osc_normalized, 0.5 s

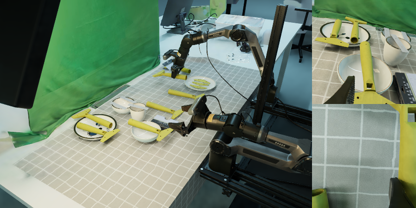R 474 -174 67, 30 2 -95, 10 -100 1, 26. L 181 294 148, 98 0 -21, 4 -98 17, 99. Camera -250 1087 746, 48 -71 -52, -83 -56 0

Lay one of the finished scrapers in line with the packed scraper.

[0.273, -0.369, -0.047, -0.003, -0.030, 0.010, 0.71, 0.000, 0.000, 0.000, 0.000, 0.000, 0.000, -1.00]
